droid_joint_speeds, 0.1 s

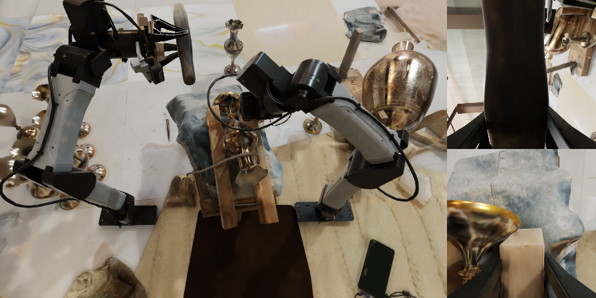R joints 62 94 122 -87 17 49, 203 -64 357, 48 30 -83, 22 -95 -22, 35. L joints -19 85 111 -37 60 99, 277 96 518, 17 -98 -9, -3 9 -100, 43. Camera -197 7 886, 47 0 -88, -2 -100 -1

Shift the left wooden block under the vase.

[0.00, -0.04, -0.05, 0.02, -0.02, -0.03, 0.68, 0.00, 0.00, 0.00, 0.00, 0.00, 0.00, 1.00]
